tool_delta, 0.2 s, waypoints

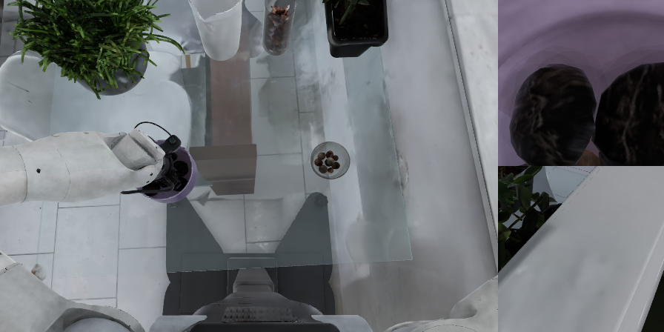R 514 446 404, -41 56 72, 87 -1 49, 79. L -227 830 187, 0 99 16, 71 11 -70, 17. Camera 855, 0 97 22, 100 0 0

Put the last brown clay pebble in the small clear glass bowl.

R500500500500500500501 L496504469500500501492
